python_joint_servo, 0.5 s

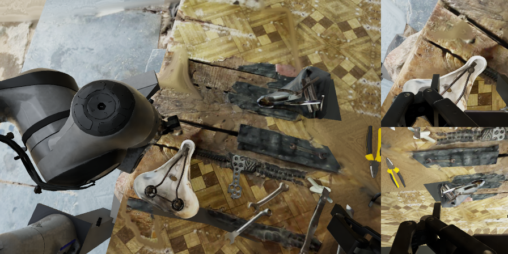R joints -4 -63 -6 -160 -3 126 -8, 348 -360 393, 48 0 -88, 0 100 -1, 89. L joints -45 -15 12 -144 9 135 104, 398 65 224, 12 0 -99, 58 -81 7, 75. Camera 310 -60 819, 22 8 -97, 32 -95 0
right.servo_j([-0.067, -1.098, -0.110, -2.792, -0.047, 2.191, -0.146])
right.gripper.move(0.089)
left.servo_j([-0.779, -0.258, 0.203, -2.507, 0.160, 2.349, 1.813])
left.gripper.move(0.075)

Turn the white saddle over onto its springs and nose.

left.servo_j([-0.853, 0.177, 0.204, -2.307, -0.057, 2.477, 2.599])
left.gripper.move(0.076)
